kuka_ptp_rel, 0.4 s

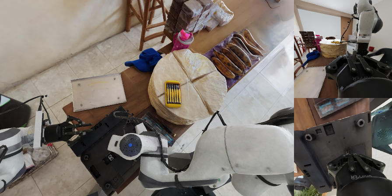R joints 35 11 28 -135 -5 142 -33, 219 71 105, -3 -1 -100, -99 -16 3, 0. L joints -12 13 28 -142 -71 75 -24, 368 218 245, -13 -99 0, -99 13 0, 21. Camera 224 100 914, 28 -25 -93, -32 -93 15

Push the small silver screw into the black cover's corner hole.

R: PTP_REL {A1 0.50, A2 1.33, A3 -0.60, A4 -0.02, A5 -1.07, A6 1.09, A7 0.91}
R: GRIP(0.0)
L: GRIP(21.8)
